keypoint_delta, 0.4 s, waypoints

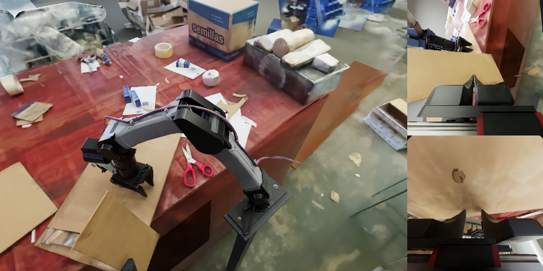R -194 666 354, 1 100 1, 36 -1 93, 40. L -167 566 113, 16 35 92, 51 77 -38, 0. Camera 697, 0 75 66, 100 0 0

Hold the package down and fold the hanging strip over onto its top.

R499516496504499497504500497 L453495536503541475494553478
